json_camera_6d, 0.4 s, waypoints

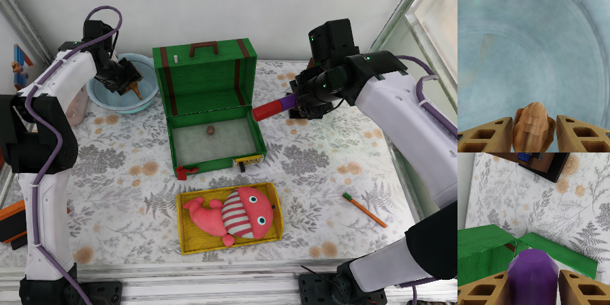R 172 -131 637, -11 -5 99, 35 93 8, 33. L -303 -220 831, 14 0 99, 78 -61 -11, 32. Camera 702, 6 -48 -88
{"right": {"position": [0.172, -0.131, 0.637], "rotation": [0.929, -0.361, 0.085, 0.355, 0.931, 0.084], "gripper": 0.033}, "left": {"position": [-0.303, -0.220, 0.831], "rotation": [-0.605, -0.792, 0.081, 0.784, -0.611, -0.112], "gripper": 0.032}}

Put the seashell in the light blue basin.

{"right": {"position": [0.172, -0.131, 0.638], "rotation": [0.929, -0.361, 0.084, 0.355, 0.931, 0.084], "gripper": 0.000}, "left": {"position": [-0.311, -0.219, 0.857], "rotation": [-0.616, -0.786, 0.045, 0.777, -0.616, -0.130], "gripper": 0.027}}
